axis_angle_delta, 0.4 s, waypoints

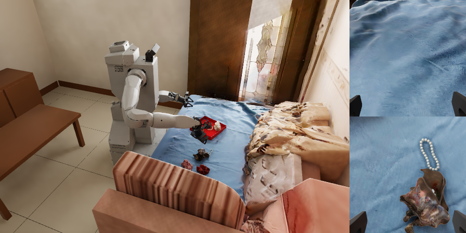R 558 -403 141, 24 25 -94, 73 -68 1, 86. L 445 244 73, 94 0 -34, -1 -100 -2, 89. Base. Camera 546 -1788 1302, -11 82 -56, 99 14 0

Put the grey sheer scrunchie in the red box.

right position: -1.6 -4.1 -1.3; rotation: -0.14 0.93 -0.33 1.5; gripper: 8.7
left position: 0.0 0.0 0.0
base: 0.0 0.0 -0.1
